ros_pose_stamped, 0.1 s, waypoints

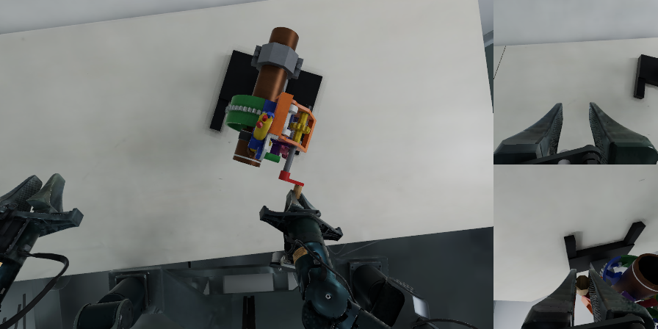R 231 -109 168, 59 0 -81, 34 90 26, 15. L 291 316 292, 74 3 -67, 4 -100 -1, 34. Camera 296 -17 696, 2 1 -100, -5 -100 -1
right_pose: {position: {x: 0.2313, y: -0.1092, z: 0.1683}, orientation: {x: 0.208, y: 0.927, z: 0.070, w: 0.304}}
right_gripper: {position: 0.0155}
left_pose: {position: {x: 0.2911, y: 0.3159, z: 0.2916}, orientation: {x: -0.914, y: -0.015, z: -0.405, w: 0.010}}
left_gripper: {position: 0.0341}

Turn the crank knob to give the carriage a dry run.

right_pose: {position: {x: 0.2359, y: -0.0997, z: 0.1662}, orientation: {x: 0.202, y: 0.924, z: 0.082, w: 0.314}}
right_gripper: {position: 0.0000}
left_pose: {position: {x: 0.2916, y: 0.3161, z: 0.2919}, orientation: {x: -0.912, y: -0.015, z: -0.409, w: 0.006}}
left_gripper: {position: 0.0344}
